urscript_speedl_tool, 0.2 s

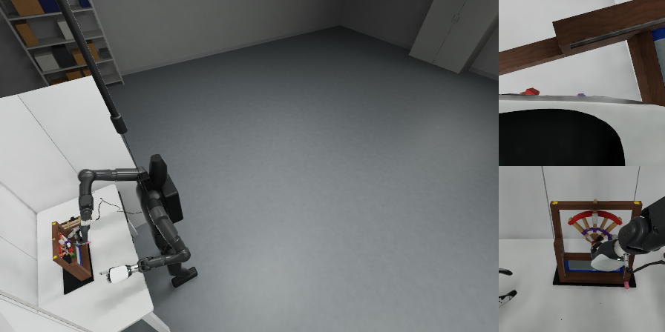R -1175 1482 760, -96 12 -27, 18 96 -21, 16, tips -57 135 171, -53 173 165, -41 122 106, -58 127 97, -85 124 93. L -879 1522 580, -88 44 17, -45 -67 -59, 46, tips -5 119 188, -5 185 181, 5 124 115, 24 130 113, 45 130 116. Camera 1692, 0 72 70, 100 0 0

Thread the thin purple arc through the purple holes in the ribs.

speedl(in_tool([-0.007, -0.008, -0.006, 0.03, 0.03, -0.18]), a=5) # right
rq_move(255) # right
set_thumb([0.000, 0.000, 0.000]) # right
set_index([0.000, 0.000, 0.000]) # right
set_middle([0.000, 0.000, 0.000]) # right
set_ring([0.000, 0.000, 0.000]) # right
set_little([0.000, 0.000, 0.000]) # right
speedl(in_tool([0.000, 0.000, 0.000, 0.00, 0.00, 0.00]), a=5) # left
rq_move(120) # left
set_thumb([0.000, 0.000, 0.000]) # left
set_index([0.000, 0.000, 0.000]) # left
set_middle([0.000, 0.000, 0.000]) # left
set_ring([0.000, 0.000, 0.000]) # left
set_little([0.000, 0.000, 0.000]) # left
